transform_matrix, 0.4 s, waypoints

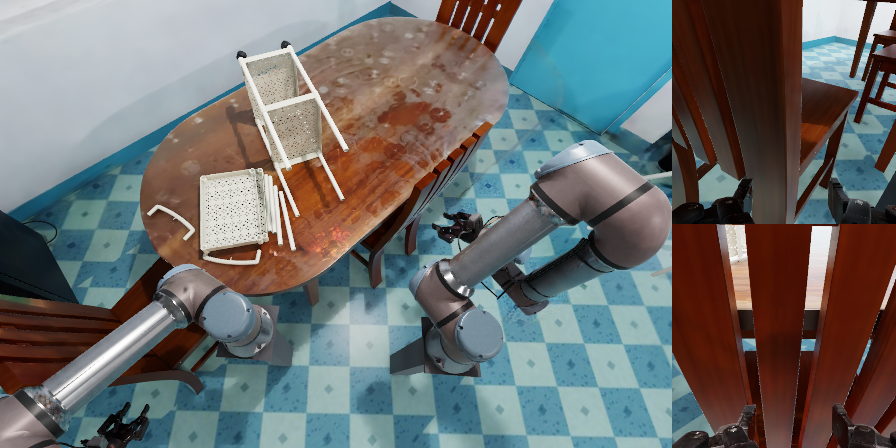R 455 -326 -40, 59 63 -50, 73 -68 -1, 64. L -238 694 -238, 83 -3 -55, -1 -100 4, 63. Camera -146 44 1021, 46 2 -89, 7 -100 2
right matrix: 0.348 0.732 0.586 0.455 0.365 -0.681 0.635 -0.326 0.864 -0.007 -0.504 -0.040; gripper: 0.064
left matrix: 0.551 -0.009 0.834 -0.238 0.030 -0.999 -0.030 0.694 0.834 0.042 -0.551 -0.238; gripper: 0.063

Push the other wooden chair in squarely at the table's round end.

right matrix: 0.348 0.732 0.586 0.455 0.365 -0.682 0.634 -0.326 0.864 -0.007 -0.504 -0.040; gripper: 0.063
left matrix: 0.552 -0.072 0.831 -0.238 -0.012 -0.997 -0.079 0.728 0.834 0.033 -0.551 -0.220
